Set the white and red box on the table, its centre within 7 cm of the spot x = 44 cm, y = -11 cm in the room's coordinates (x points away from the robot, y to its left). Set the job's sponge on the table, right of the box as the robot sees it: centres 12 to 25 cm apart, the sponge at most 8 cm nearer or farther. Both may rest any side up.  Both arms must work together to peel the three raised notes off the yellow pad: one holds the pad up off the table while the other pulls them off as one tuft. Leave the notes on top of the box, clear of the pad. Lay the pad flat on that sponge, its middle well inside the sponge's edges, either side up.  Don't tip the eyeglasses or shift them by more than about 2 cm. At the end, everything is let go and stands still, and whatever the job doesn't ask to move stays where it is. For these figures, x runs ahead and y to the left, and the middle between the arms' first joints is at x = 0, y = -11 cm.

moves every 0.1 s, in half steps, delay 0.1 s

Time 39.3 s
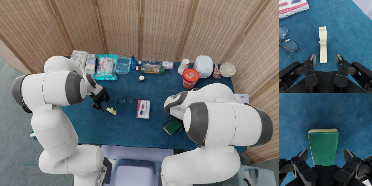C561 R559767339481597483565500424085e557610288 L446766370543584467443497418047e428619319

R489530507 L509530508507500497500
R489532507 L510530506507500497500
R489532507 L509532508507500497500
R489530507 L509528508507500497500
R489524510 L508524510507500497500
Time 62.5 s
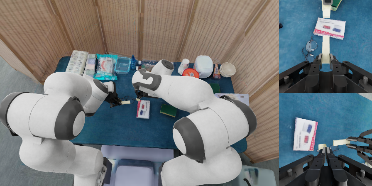C561 R500735374461592497409460491003e548609284 L470748372553585505510499400016e434609292

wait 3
R518516490
R537530483
R551554475
R559572469500498500497
R546562475
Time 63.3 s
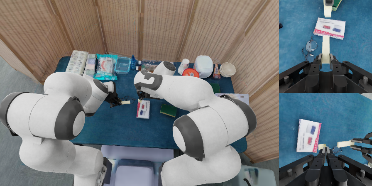C561 R504739373461592496408461491003e548609285 L470748372553585505510500400016e434609292

R533562481
R521560489
R511546493
R509546494
R505542496
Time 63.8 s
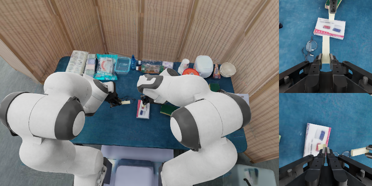C561 R509750370462592495408461491003e548611291 L470748372553585505510500400016e434609292

R502538497
R499528497
R498524499
R494522501
R494520501
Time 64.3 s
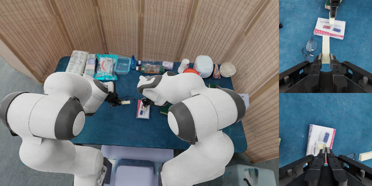C561 R511756369462592494408461491003e546613296 L470748372553585505510500400016e434609292

R493522503
R493522503
R492520505
R492514505
R494508506
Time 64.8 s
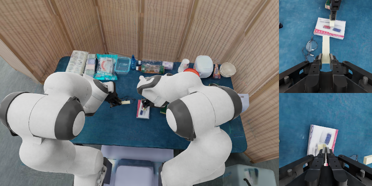C561 R510760369462592494408462491003e546614299 L470748372553585505510500400016e434609292

R495504504
R495502504
R495502504
R495502504
hold
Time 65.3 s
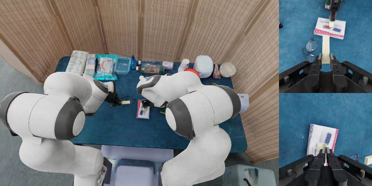C561 R510760370461592495408461491003e545614300 L470748372553585505510500400016e434609292

hold
hold
hold
hold
hold
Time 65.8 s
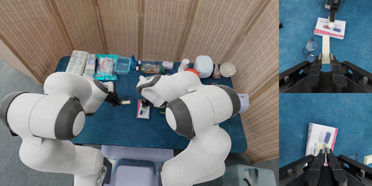C561 R510761370461592496409460491003e546615300 L470748372553585505510500400016e434609292

hold
hold
R499500497498500499540
R499500497498500499540
R499500497498500499540
